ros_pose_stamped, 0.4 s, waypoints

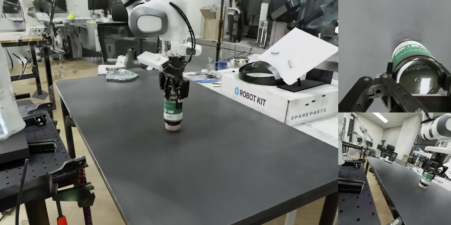R 515 -177 96, 0 1 -100, -5 100 1, 63. Camera 31 -950 435, 48 79 -38, 86 -52 0
pose: {position: {x: 0.5148, y: -0.1771, z: 0.0964}, orientation: {x: -0.025, y: 1.000, z: 0.004, w: 0.001}}
gripper: {position: 0.0634}

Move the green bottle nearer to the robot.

pose: {position: {x: 0.4853, y: -0.0882, z: 0.1172}, orientation: {x: -0.019, y: 1.000, z: 0.002, w: -0.002}}
gripper: {position: 0.0237}
